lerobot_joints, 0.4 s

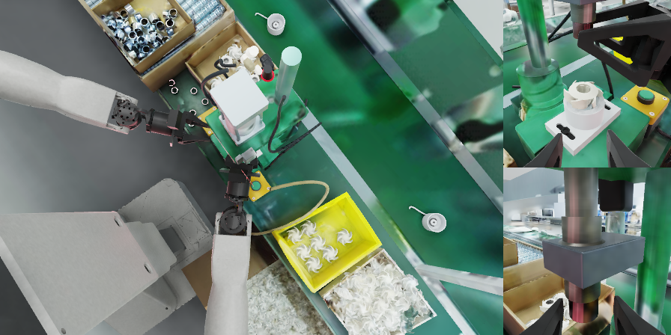R joints -7 -33 51 106 -25 15 -5, 480 70 197, 68 72 17, 73 -68 0, 37. L joints -5 68 -44 -120 42 -13 -4, 411 149 153, 68 -70 -21, -72 -69 0, 33. Camera 397 -85 1117, 6 9 -99, 82 -58 -1
{"right_j1.pos": -7.2, "right_j2.pos": -32.9, "right_j3.pos": 51.4, "right_j4.pos": 106.3, "right_j5.pos": -24.9, "right_j6.pos": 14.9, "right_j7.pos": -5.0, "right_grip.pos": 41, "left_j1.pos": -4.9, "left_j2.pos": 67.6, "left_j3.pos": -44.3, "left_j4.pos": -119.9, "left_j5.pos": 42.0, "left_j6.pos": -12.9, "left_j7.pos": -3.9, "left_grip.pos": 36}

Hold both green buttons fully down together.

{"right_j1.pos": -4.8, "right_j2.pos": -36.2, "right_j3.pos": 51.1, "right_j4.pos": 108.9, "right_j5.pos": -25.1, "right_j6.pos": 14.4, "right_j7.pos": -5.4, "right_grip.pos": 41, "left_j1.pos": -4.9, "left_j2.pos": 67.6, "left_j3.pos": -44.3, "left_j4.pos": -119.9, "left_j5.pos": 42.0, "left_j6.pos": -12.9, "left_j7.pos": -3.9, "left_grip.pos": 34}
